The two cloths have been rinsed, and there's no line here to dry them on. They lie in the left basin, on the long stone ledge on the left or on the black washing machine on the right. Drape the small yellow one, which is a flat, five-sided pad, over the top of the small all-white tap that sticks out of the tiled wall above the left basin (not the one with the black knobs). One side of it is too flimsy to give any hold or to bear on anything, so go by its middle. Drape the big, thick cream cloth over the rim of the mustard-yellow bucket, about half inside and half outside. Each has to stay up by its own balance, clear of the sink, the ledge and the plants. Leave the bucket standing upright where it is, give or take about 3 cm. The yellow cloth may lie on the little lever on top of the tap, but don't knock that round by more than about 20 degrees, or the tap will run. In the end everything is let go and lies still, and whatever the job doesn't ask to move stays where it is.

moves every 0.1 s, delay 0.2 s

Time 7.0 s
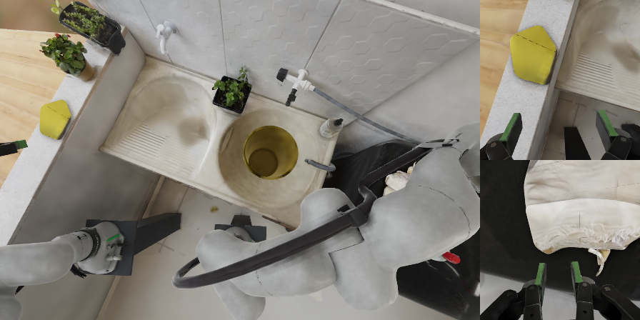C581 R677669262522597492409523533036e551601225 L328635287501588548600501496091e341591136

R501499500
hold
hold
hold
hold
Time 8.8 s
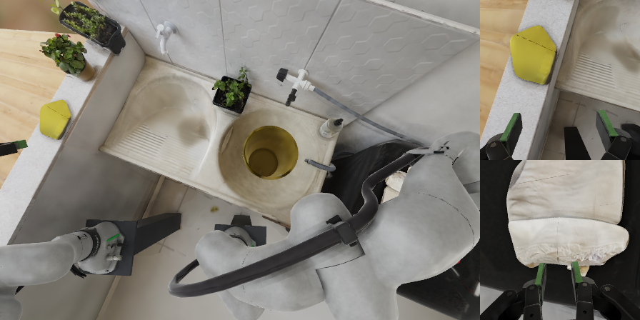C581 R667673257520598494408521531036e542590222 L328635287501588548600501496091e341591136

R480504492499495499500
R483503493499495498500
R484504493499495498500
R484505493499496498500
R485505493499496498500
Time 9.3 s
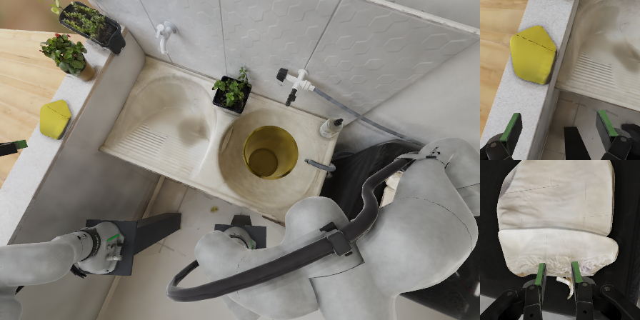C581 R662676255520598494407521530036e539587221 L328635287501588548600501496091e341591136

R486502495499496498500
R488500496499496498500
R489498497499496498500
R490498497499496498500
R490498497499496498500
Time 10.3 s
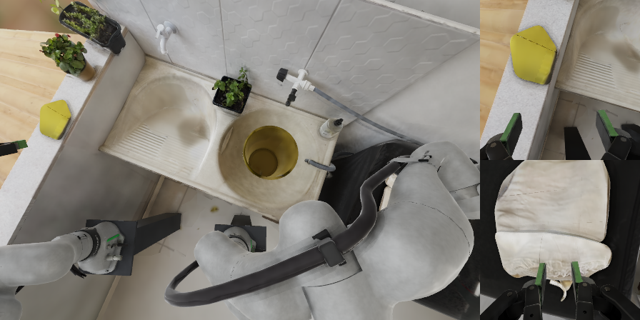C581 R658676254522597495406523527036e535583219 L328635287501588548600501496091e341591136

R502502500
R503501501
R503500501
R503500501
R503500501
R503500501
R503500501
R503500501
R503500501
R503501501
R502501501
R502502500
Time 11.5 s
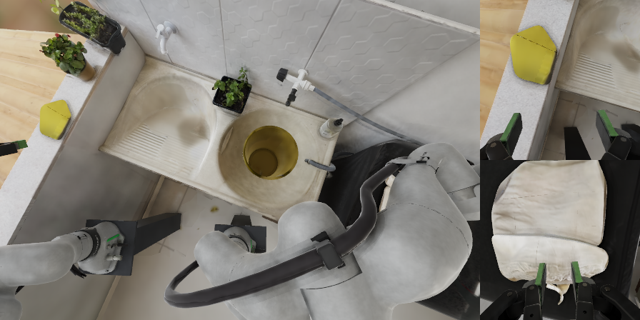C581 R658677253522597494406522527036e535583219 L328635287501588548600501496091e341591136

hold
hold
hold
hold
hold
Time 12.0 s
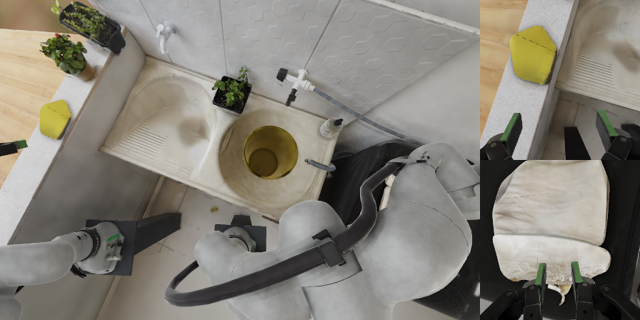C581 R659677253522597494406523527036e536584219 L328635287501588548600501496091e341591136

hold
R499502500
R500505499
R500506499
R501509499
R502510499
R502509500
R503509500
R504509501
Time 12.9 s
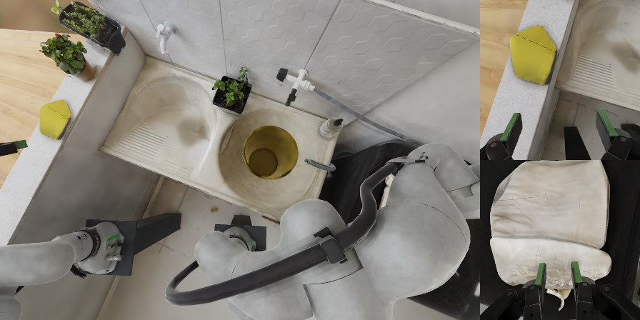C581 R659680252521598493406522527036e536584220 L328635287501588548600501496091e341591136

R505508501
R506508501
R506509501
R506508501
R506509502
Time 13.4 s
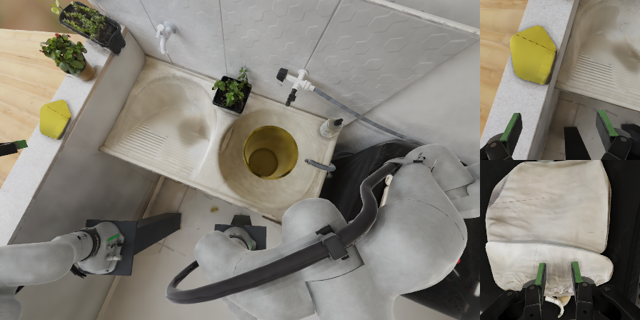C581 R659683252520598493406521527036e537585220 L328635287501588548600501496091e341591136

R506509502
R505508502
R506509502
R506510501
R506511501
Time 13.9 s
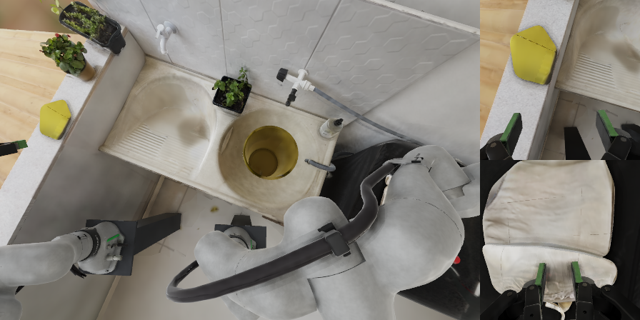C581 R660685252520598493406521527036e538586221 L328635287501588548600501496091e341591136

R506513501
R500500500500500500500
hold
hold
hold
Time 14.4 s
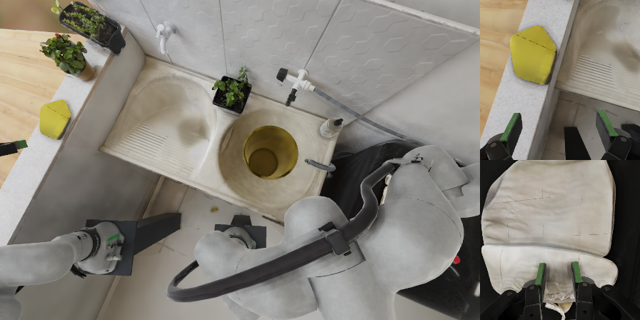C581 R660685252520598493406521527036e539587221 L328635287501588548600501496091e341591136

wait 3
R500501500
R500504500
R501506500
R501509500
R502511499
R502513499
R503515499500500500464
R503516499500500500464
R503517499500500500467
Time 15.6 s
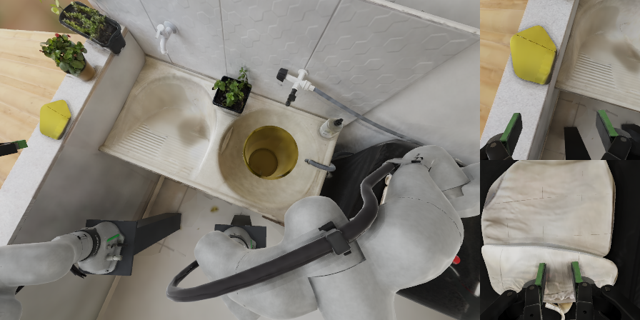C581 R660685252520598493406521527034e539587221 L328635287501588548600501496091e341591136

R502518500500500500474
R502518501500500500474
R502517501500500500475
R502518500
R503519500
R503520500
R503521500
R503522500
R503523500
R503523500
R503523500
R504524500
R504524500
R500500500
hold
R499500500
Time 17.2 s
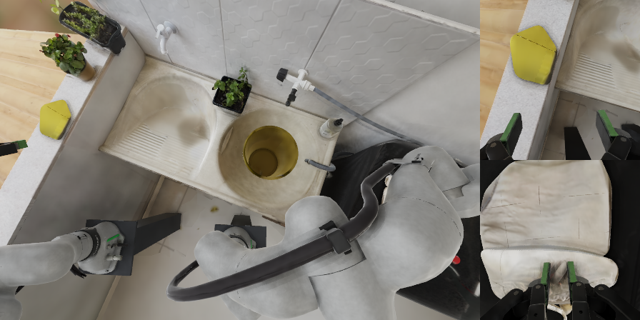C581 R660686251520598492406521528025e539587221 L328635287501588548600501496091e341591136

hold
hold
hold
hold
hold
hold
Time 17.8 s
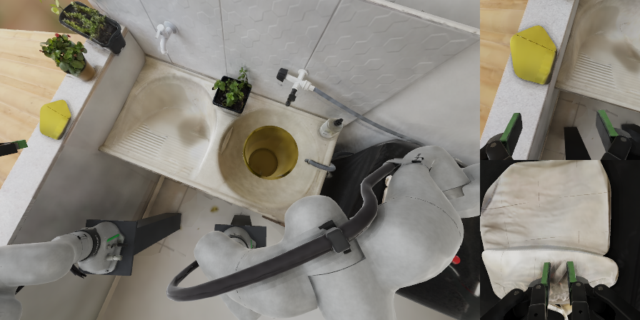C581 R660686251520598492406521528024e539587221 L328635287501588548600501496091e341591136

R499502501
R498503501500500500478
R497503502500500501480
R497503502500500501482
R497503502500500501483
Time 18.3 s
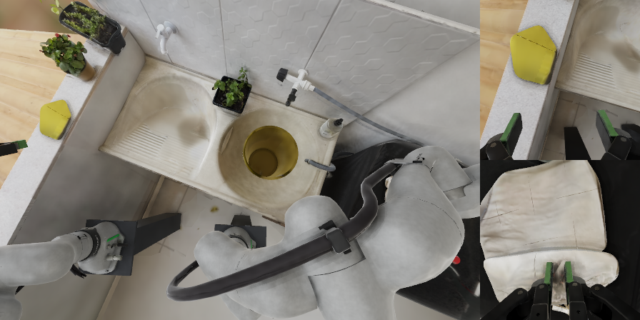C581 R661685251520598492407522528017e539587221 L328635287501588548600501496091e341591136

R497503501500500501484
R498503501
R498503501
R498503501
R498503501
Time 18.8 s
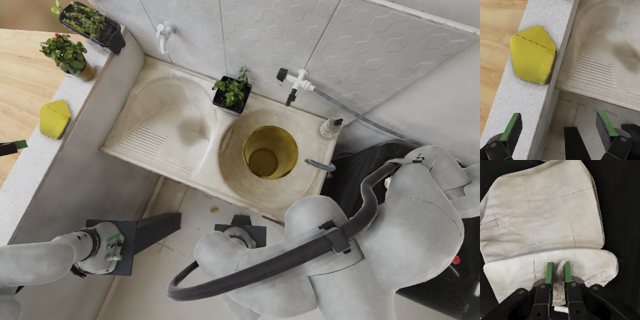C581 R660685251520598492407522528016e539587221 L328635287501588548600501496091e341591136

R498503501
R498503500
R498503500
R497495502
R496488503
R495480505500500501490
R494473506499499502490
R494466509497499504490
R494461510495498506487
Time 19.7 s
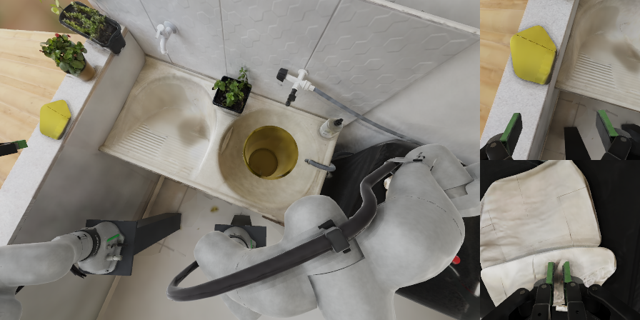C581 R660684252519598492406520528014e539587222 L328635287501588548600501496091e341591136

R497459509493497507489
R501460508491496508489
R504464507490495507489
R507468507489495507490
R508470507489494506490
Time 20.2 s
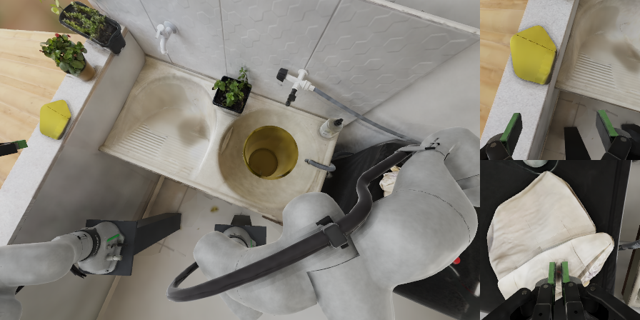C581 R654674256508599486404511525011e539588223 L328635287501588548600501496091e341591136

R508471507489494506490
R508471507489493505490
R507471506489493505490
R508473505490494503490
R509476504491495502490
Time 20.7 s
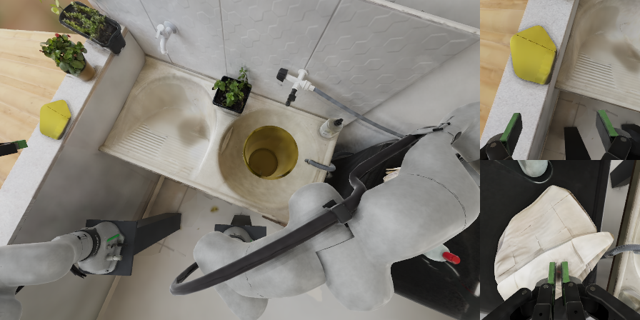C581 R651666260497597475402501517011e544596228 L328635287501588548600501496091e341591136

R511481500494496500490
R513485497496497499490
R514487493498498498490
R514487492499499497490
R512487492499499497490
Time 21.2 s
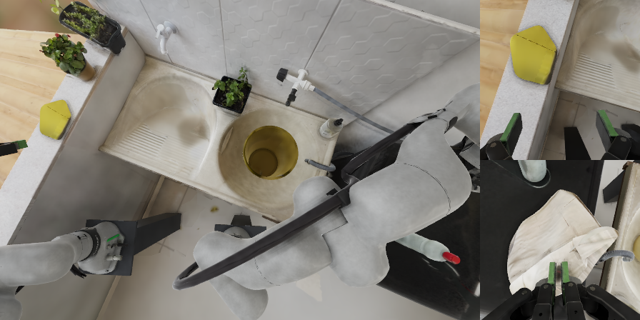C581 R650663263493594467401497513011e549606232 L328635287501588548600501496091e341591136

R510487493499499497490
R508489495
R505493497
R502498500
R500501501
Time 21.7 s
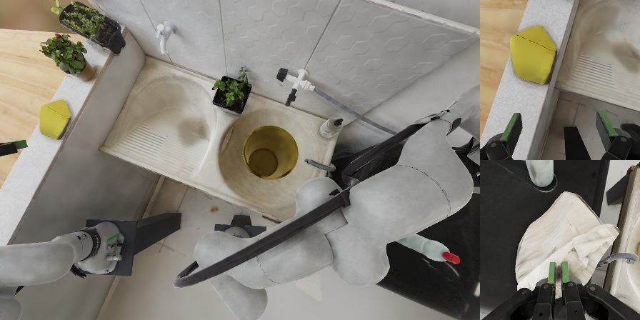C581 R653660261495594466401499512010e551608232 L328635287501588548600501496091e341591136

R499502501
hold
hold
hold
hold
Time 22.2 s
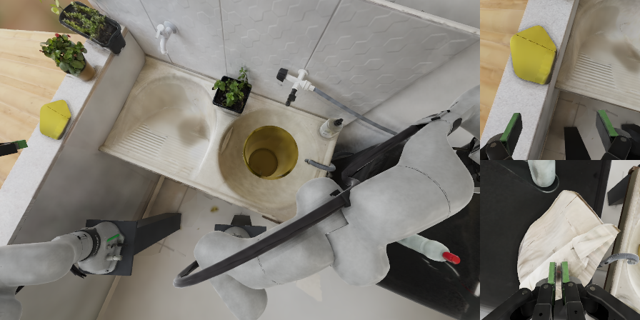C581 R653660261496594466401499511010e551608232 L328635287501588548600501496091e341591136

R498495499
R497490498
R495485497
R493481496
R491478495
R490477494
R490477494
R490479494
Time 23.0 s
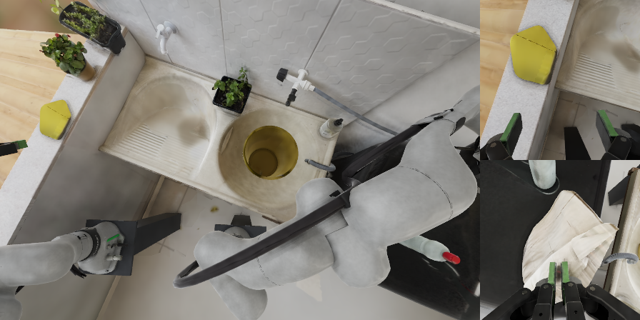C581 R653655261496594466401500512010e551607231 L328635287501588548600501496091e341591136

R491484495
R493489496
R494493496
R494495497
R495495497
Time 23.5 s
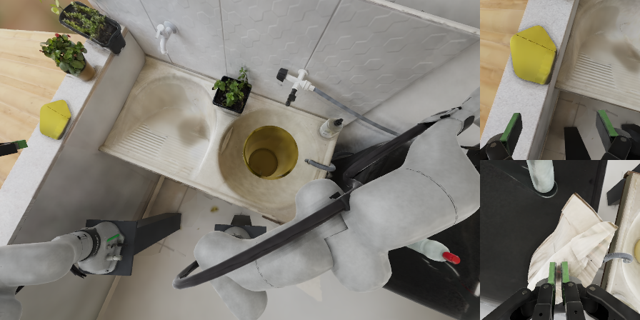C581 R651651260496594467401500512010e550605230 L328635287501588548600501496091e341591136

R495495497
R495496497
R496496498
R497498498
R498500498
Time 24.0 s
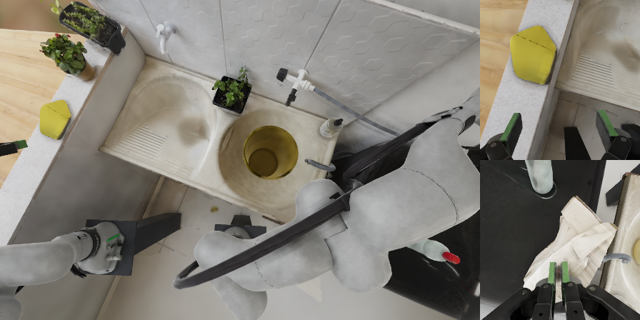C581 R651650260496594466401500512010e550604230 L328635287501588548600501496091e341591136

R498502498
R499502499
hold
hold
hold
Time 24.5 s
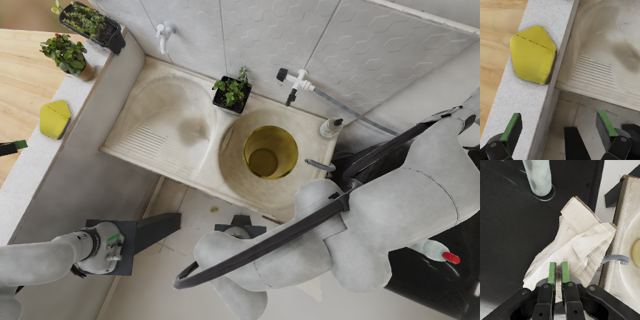C581 R650650259495594466401499512010e549604230 L328635287501588548600501496091e341591136

R502500501
R502500501
R502500501
R502501501
R502501501
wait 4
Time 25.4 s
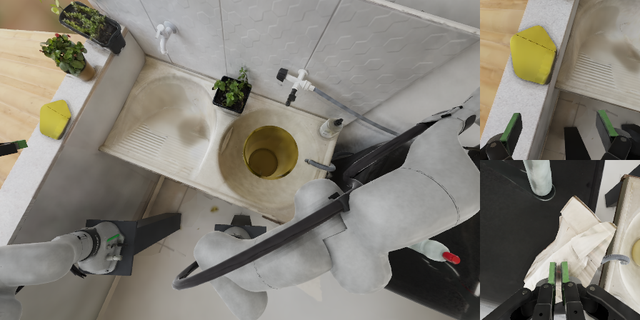C581 R650650259496594466401500512010e549603230 L328635287501588548600501496091e341591136

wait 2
R495499500
R491497500
R481494499500499500490
R473491498500498500490
R464490497
R458490496500497500490
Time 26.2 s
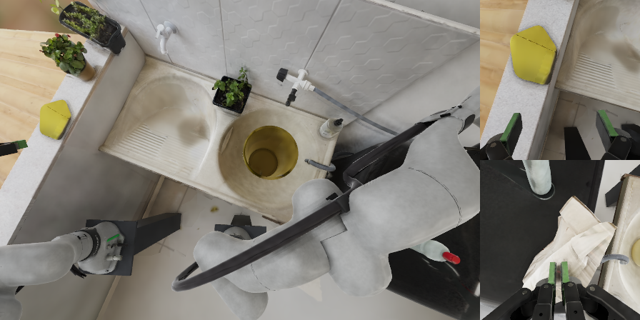C581 R648650260497594466401500510010e545598230 L328635287501588548600501496091e341591136

R454492495
R452495494500498500490
R448498494500498500490
R446500494500498500490
R458501494
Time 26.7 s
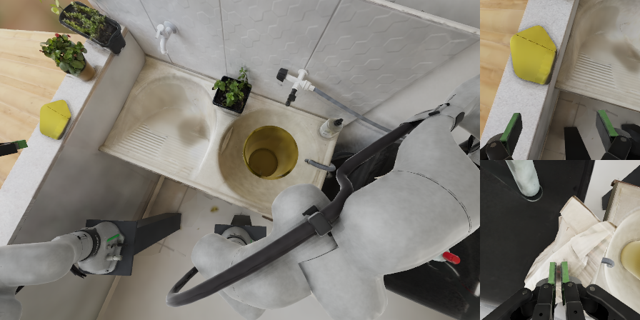C581 R636647260497594466400499505010e533586226 L328635287501588548600501496091e341591136

R458502495500498499490
R457503496
R465502497500499498490
R461502498500498497490
R458501498500498497490
